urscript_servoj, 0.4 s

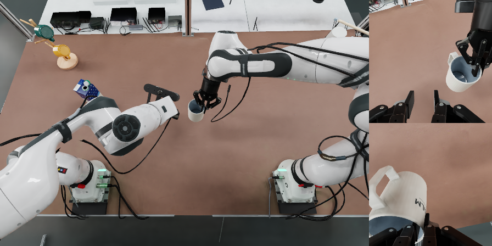R joints 16 12 33 -117 25 114 57, 273 -61 230, -47 18 -86, -34 -94 0, 12. L joints -15 -41 -55 -150 -12 149 -38, 244 94 325, 56 -21 -80, -37 -93 -1, 34. Camera -101 13 1035, 36 2 -93, 0 -100 -2
servoj([0.2749, 0.2144, 0.5728, -2.0352, 0.4325, 1.9874, 0.9898]) # right
rq_move(221) # right
servoj([-0.2683, -0.7103, -0.9597, -2.6242, -0.2179, 2.6053, -0.6701]) # left
rq_move(157) # left

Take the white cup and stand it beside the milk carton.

servoj([0.3314, 0.3008, 0.5767, -1.9207, 0.3804, 1.9900, 1.0872]) # right
rq_move(254) # right
servoj([-0.1862, -0.6595, -1.0334, -2.6075, -0.2066, 2.6683, -0.6955]) # left
